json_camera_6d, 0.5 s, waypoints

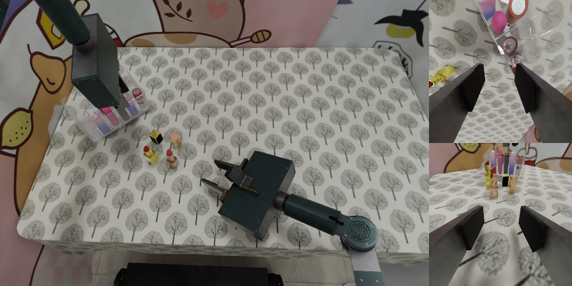R 0 69 513, -76 -22 61, 53 -76 38, 45. L -215 -110 536, 5 38 92, -20 -90 38, 37. Camera 527, -2 -47 -88
{"right": {"position": [0.000, 0.069, 0.513], "rotation": [-0.380, -0.615, -0.691, 0.532, -0.756, 0.381], "gripper": 0.045}, "left": {"position": [-0.215, -0.110, 0.536], "rotation": [-0.980, 0.198, -0.034, -0.196, -0.902, 0.385], "gripper": 0.037}}

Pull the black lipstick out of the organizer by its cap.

{"right": {"position": [0.001, 0.070, 0.515], "rotation": [-0.378, -0.611, -0.695, 0.529, -0.759, 0.379], "gripper": 0.045}, "left": {"position": [-0.247, -0.116, 0.537], "rotation": [-0.799, 0.566, -0.202, -0.596, -0.702, 0.389], "gripper": 0.038}}
